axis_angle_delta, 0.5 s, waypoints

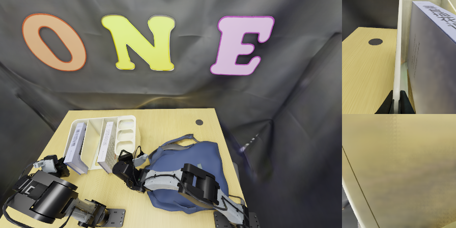R 266 250 122, 83 48 -28, -31 -3 -95, 21. L 229 550 121, 97 11 -20, 12 -99 2, 6. Camera -79 -8 816, 67 1 -74, 2 -100 0

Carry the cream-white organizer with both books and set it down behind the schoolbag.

right position: -0.2 -0.3 8.8; rotation: -0.33 -0.94 -0.09 2.5; gripper: 0.0
left position: -0.1 0.0 8.0; rotation: 0.28 -0.89 -0.35 2.4; gripper: 0.0
